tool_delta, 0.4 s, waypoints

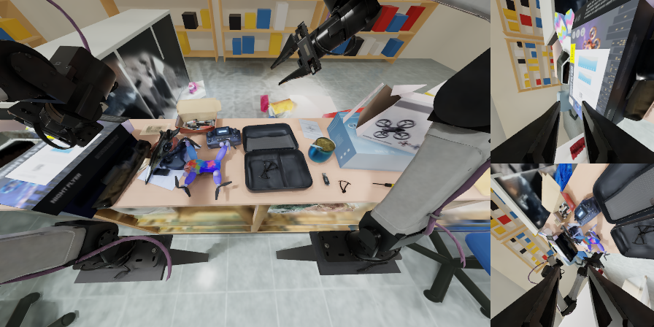R 94 167 411, -76 65 6, 52 66 -55, 39. L -444 226 250, -87 45 20, 46 89 -4, 29. Camera 458, 1 82 57, 100 -1 0

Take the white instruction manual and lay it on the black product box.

R500500500500500500501 L488482485502495506501
